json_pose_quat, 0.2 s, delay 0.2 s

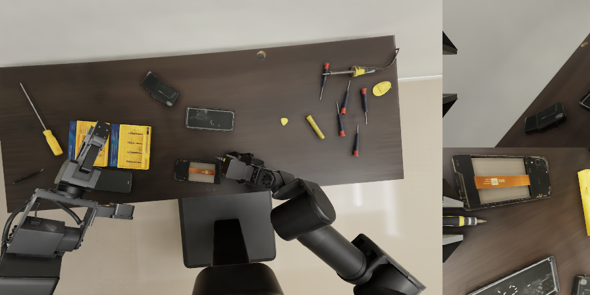R 237 -25 29, 22 53 -82, 92 -39 0, 32. L 348 256 275, 89 -28 -37, -7 71 -71, 44. Camera 297 4 714, -1 -1 -100, -9 -100 1
{"right": {"position": [0.237, -0.025, 0.029], "rotation": [0.165, -0.795, -0.527, -0.250], "gripper": 0.032}, "left": {"position": [0.348, 0.256, 0.275], "rotation": [0.468, -0.227, 0.796, -0.309], "gripper": 0.044}}

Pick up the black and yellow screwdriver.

{"right": {"position": [0.237, -0.024, 0.024], "rotation": [0.167, -0.795, -0.527, -0.251]}, "left": {"rotation": [0.468, -0.228, 0.796, -0.309]}}
